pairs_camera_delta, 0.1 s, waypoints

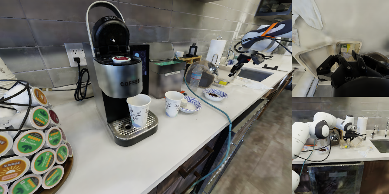R 679 -176 918, -16 73 66, -80 29 -52, 48. Camera 379, 3 -87 -50

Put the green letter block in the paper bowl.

position x=-6 y=+8 z=+22 rotation rx=+0.4 ry=-0.8 rz=+1.1 grip=+1
